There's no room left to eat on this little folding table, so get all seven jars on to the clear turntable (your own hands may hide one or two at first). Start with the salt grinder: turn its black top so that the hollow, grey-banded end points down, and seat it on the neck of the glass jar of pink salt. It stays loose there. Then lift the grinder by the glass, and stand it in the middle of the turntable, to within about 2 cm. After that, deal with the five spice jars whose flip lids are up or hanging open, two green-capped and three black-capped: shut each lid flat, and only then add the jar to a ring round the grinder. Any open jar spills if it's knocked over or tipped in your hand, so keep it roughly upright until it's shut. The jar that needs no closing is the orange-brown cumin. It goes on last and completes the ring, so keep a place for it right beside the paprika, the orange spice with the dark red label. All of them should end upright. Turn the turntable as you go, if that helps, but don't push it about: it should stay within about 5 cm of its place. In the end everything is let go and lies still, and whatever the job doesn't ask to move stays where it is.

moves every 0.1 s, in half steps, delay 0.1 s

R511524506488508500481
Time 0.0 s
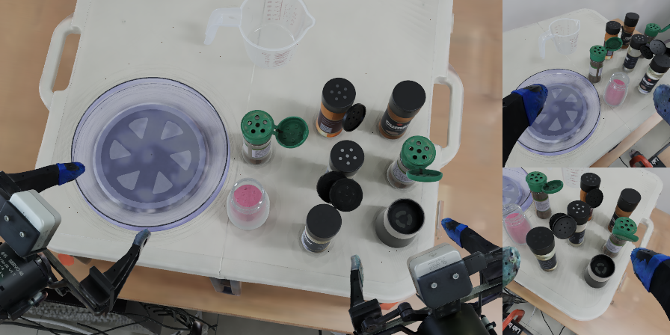C573 R538680288472543586593491536094e547641193 L465675297568529568572495431093e415639213

R520546513476516500481
R523552521474520500489
R520552521474518502500
R511528517486510502500
R511524517488510502500
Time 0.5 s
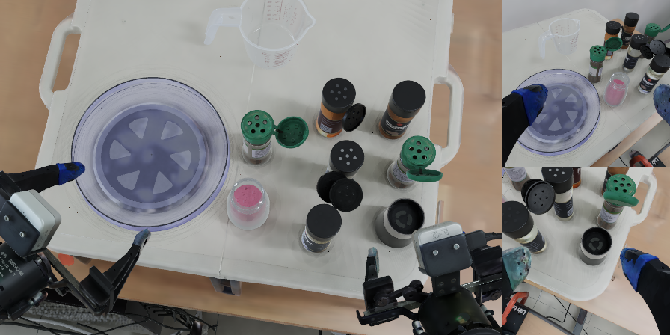C573 R543691289482561578597497525075e546646198 L465675297568529568572495431093e415639213

R512532514484512501500
R512532514484512501500
R504516512492506501500
R504512512494506501500
R506516509492506501500
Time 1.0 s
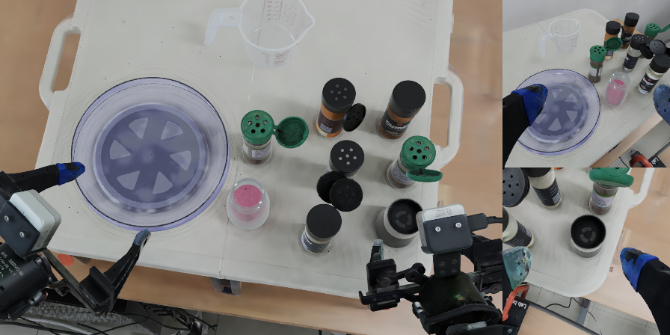C573 R546698292488569571598499517075e546650203 L465675297568529568572495431093e415639213

R506516509492506501500
R504514510494506499500
R501512508494506501500
R503512508494504501500
R505512507494504499500
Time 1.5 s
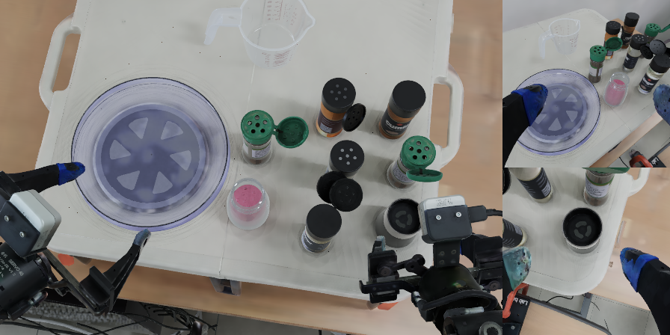C573 R548702293491574566599501512075e546652206 L465675297568529568572495431093e415639213

R501508508
R499502506
R499500504
hold
hold
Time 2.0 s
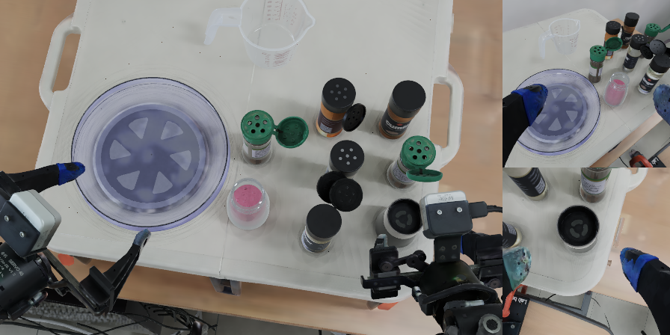C573 R549703293492576565599501511075e546653208 L465675297568529568572495431093e415639213

R499498504
hold
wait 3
R500522512
R499544522
R498552527
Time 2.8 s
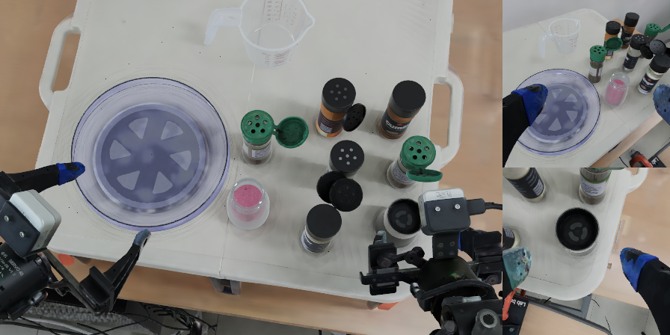C573 R549706295492576565599501511075e545654210 L465675297568529568572495431093e415639213

R496548529
R496538529
R498532527
R499516516500500502460 Le491494506
R499506506500500500460 Le491494506
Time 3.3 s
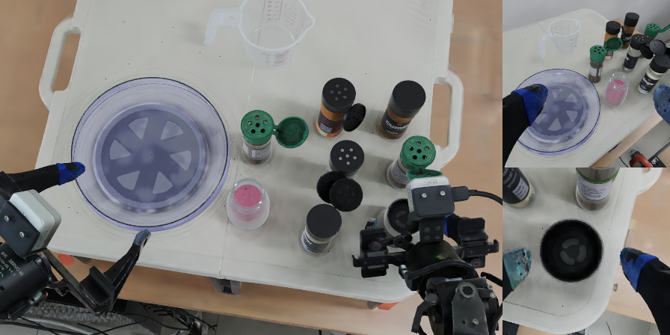C573 R548716301492576565599501510062e544657218 L465675297567529568572496431093e414638213

R498500500500500500460
R498500500500500500460
R498500500500500500460
R500500500500500500460
R500490500 L501470504491498493479
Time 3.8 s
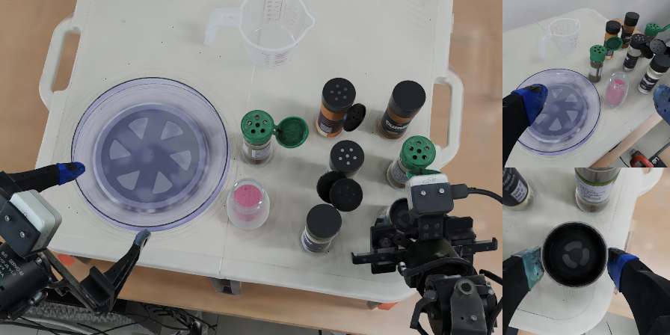C573 R548716302493576565599501510050e544657218 L465675297568529568572496431093e413638214

R498478500 L503440508484496488479
R500480500 L503446508493498493488
R508462485 L501478506491498493500
R511446468 L499504508480496491500
R513432464 L500506512480496489500
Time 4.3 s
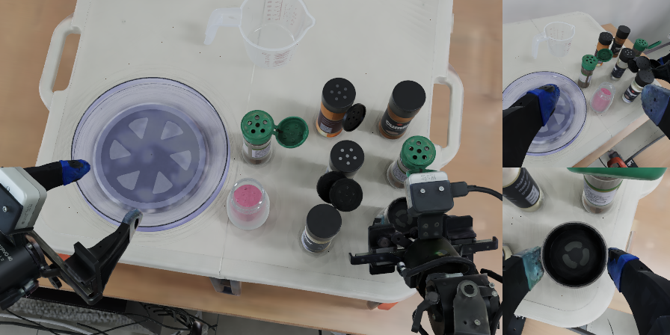C573 R547711300491576564599502511050e544657216 L467667297569531566572479434072e412636215

R510456474 L500502510489498494500
R507452483 L499506508489498494500
R506438487 L502510510482496491500
R507420493 L502512512480496489500
R509446494 L501508508489498492500
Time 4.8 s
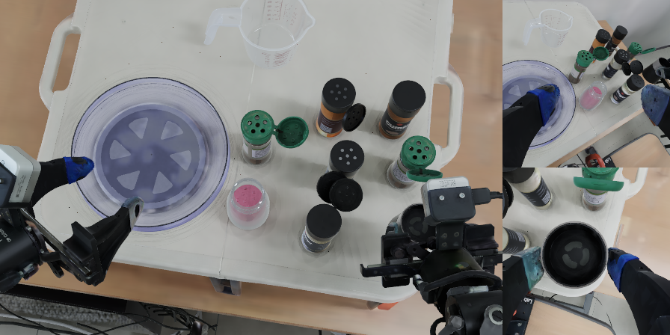C573 R548695295492576564599502510050e546653208 L468669299570534563571461442072e410638219

R500448498506500499490 L501510508487498492500
R490438498507500503490 L501512508480496489500
R484424502509498503490 L502512512480496489500
R494450501506500501490 L501508508489498494500
R473470508515498506490 L502508510487498492500
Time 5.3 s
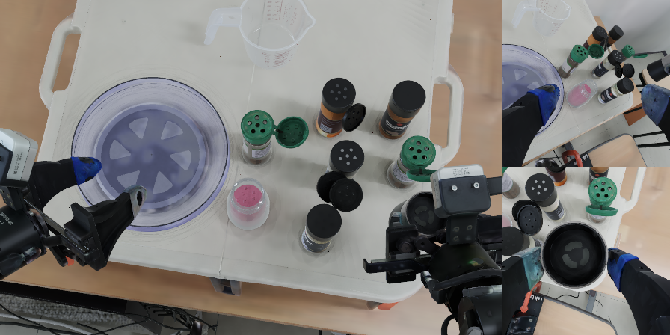C573 R546682295490573567599504511050e547651207 L468671300571536560569448449072e410640222

R447478512522498511490 L502512510478496487500
R441480509520496513490 L502512512480496489500
R437488510521496515490 L502514512480496487500
R433492513525496514490 L502514512475494486500
R434496508520494513490 L500512510480496489500e523526506
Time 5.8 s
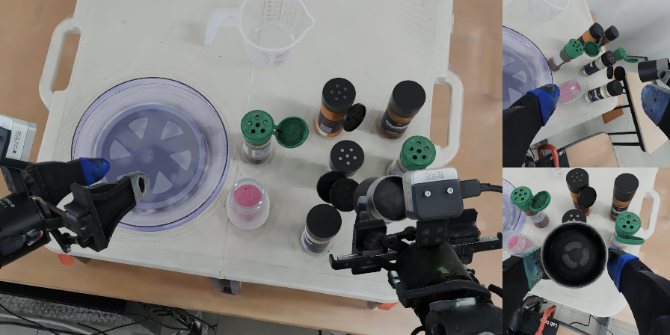C573 R532676299481556581598511515050e541652204 L469674302574538556562430465072e411643226

R436498508520494513490 L502510510482496487500e531532503
R433496513525496514490 L501510518477492483500
R436498508519496515490 L499510516480494487500
R436498508519494515490 L502510514482494487500e532528509
R433494513523494515490 L504512512477494485500e556542505
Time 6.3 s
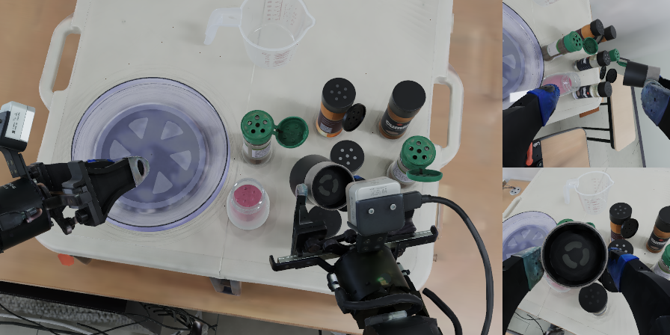C573 R517674302473535590596518522050e532654202 L471677303577539550554418481072e416648228

R439498510518496513490 L501506516479492485500
R437496512521496515490 L497506519481492485500
R432492517526496514490 L501510516477494483500
R437496514520494513490e495512519 L501508516479494485500
R442506519518494513490e501516532 L501506516482494487500
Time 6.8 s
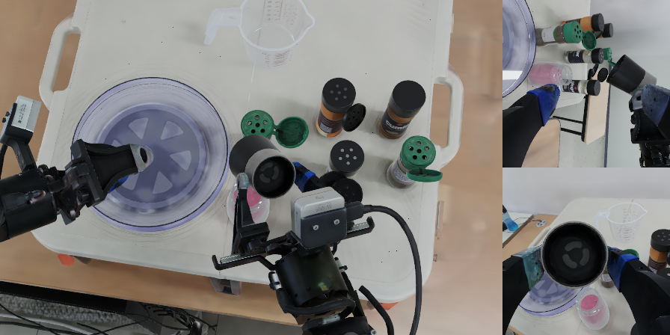C573 R500673305467515593592525529050e526656205 L472679306580539546543410501072e426656231

R442514527520496511490 L500508514479492485500e537518518
R440520530518496509490 L500508514479494485500e537518518
R453532536511498506490 L498508514482494487500
R472544543507500503490e502520566 L498508514482494487500
R480546542e512516565 L500508510482494489500
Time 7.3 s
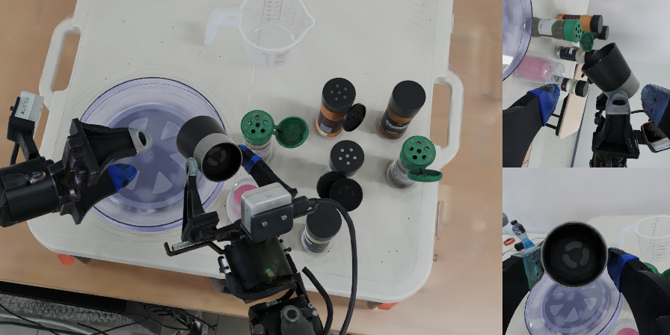C573 R489680313465500594590529534050e523660215 L473681308583537543532407519072e433659235

R485536533 L502506510486496490500e537512516
R495518517 L502506512479494485500e542514526
R499504506 L503510520470490478500
R500496502e518502509 L501514520468492479500
R500496502e522502511 L503514518468492477500
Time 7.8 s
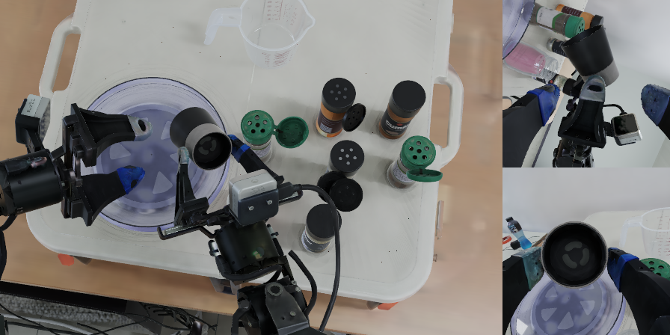C573 R487685316465500594590529534050e524662223 L474683311585534539518410540072e439661240

L502508512481494485500e526504522
L502508510484496488500e527504520
L502506514481494485500
R504500501 L500508512479494485500
Re520500511 L502508510479494485500
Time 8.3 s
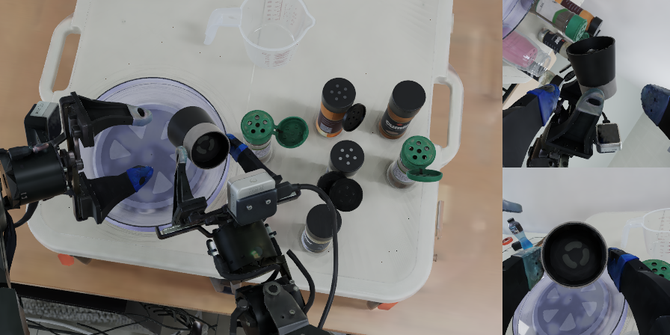C573 R487685317464499593590528535050e526662224 L475686313588530537505418557072e442662246

Re522500513 L502508512479494485500
R496500499 L504506512479496483500
L501502508486498490500
L499500506495498497500e512500510
L499498504e513500506
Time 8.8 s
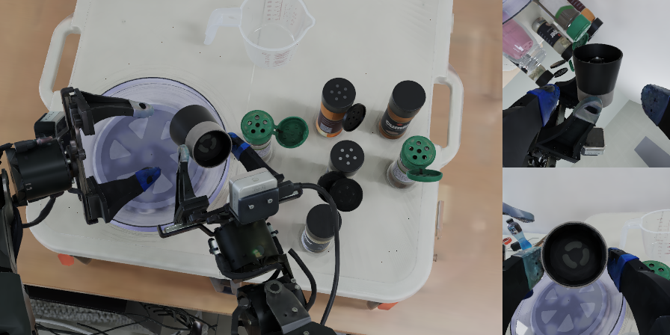C573 R487685317464499593590527535050e528662225 L475687315589527536496426567072e443661249

L501496504
hold
hold
hold
hold
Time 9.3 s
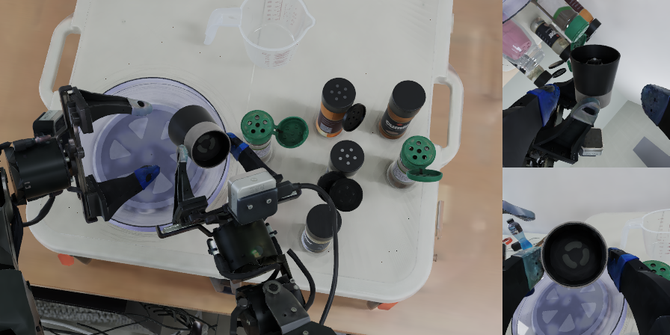C573 R487685317464499593590528535050e529662226 L475686315589527536495426567072e444662250

hold
hold
L519508505
L538514512502502500500
L547516515
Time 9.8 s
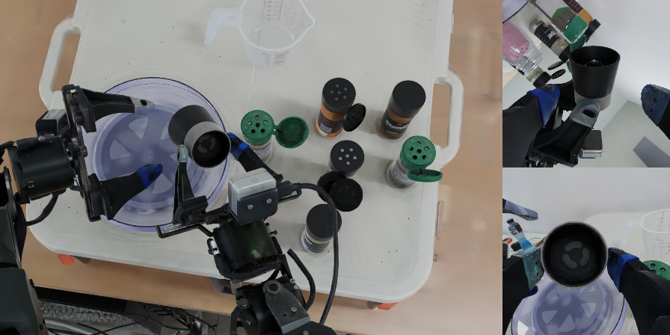C573 R487685317464499593590528535050e529662226 L478688316589526536495426567072e446661251

L545514513
L536512511
Re513500508 L534510511
Re513500508 L519508507500502502460
L508502501500502500460
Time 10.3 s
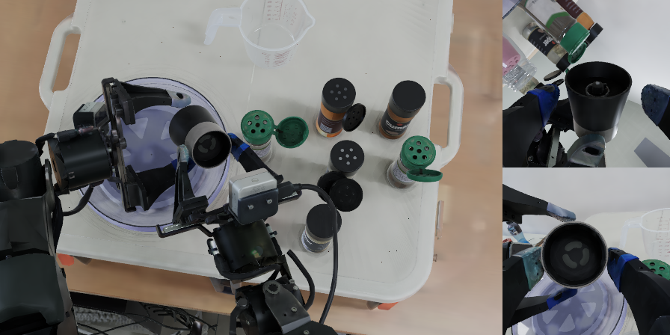C573 R487685317465500594590528534050e530662226 L486690319590526536495426567065e450661253

L502502500500500500460
L500502500500500500460
L498502500500500502460
L500502500500500502460
R500500498500498500523
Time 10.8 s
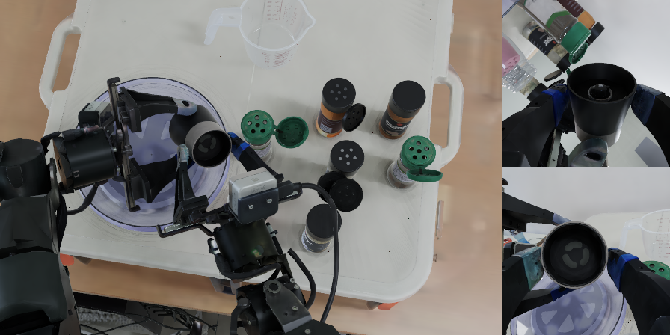C573 R487685317464499593590527534050e530662227 L487690319590526535495426567053e450661254

R500500498500498500523
R500500500500500500519
hold
hold
hold
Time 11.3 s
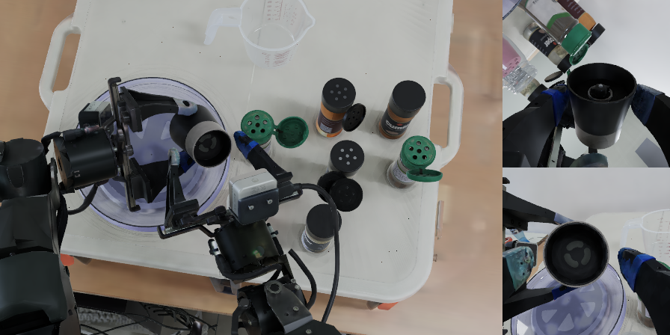C573 R487685317464499593590527535071e531662226 L487691319590527535496426567053e450661254

hold
R510500472 L502498498511500506490
R522500444 L505498495520500513490
R524508433 L507498493520500513490
R538500447493498493500 L509498493520500511490
R555482463490498489500 L507496495522500513490
R570474471492500487500 L507496493522500513490
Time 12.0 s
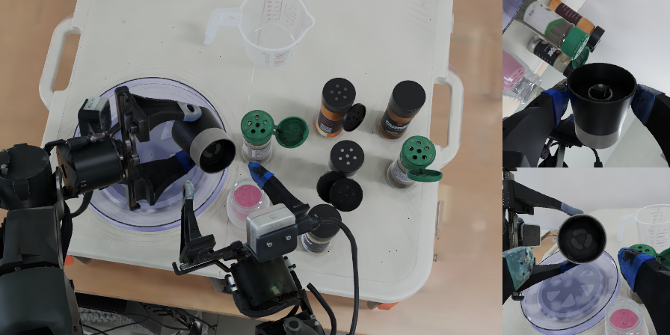C573 R493683306463501593590526536071e538659217 L488691318587529540503416554053e452662250

R570474471490500487500 L507496493522500513490
R568476469490500485500 L507498493521500515490
R568474469490500485500 L507496495521500515490
R566476467490498485500 L507496495522500513490e490502475
R568476469490498485500 L507496493522500513490e486502474
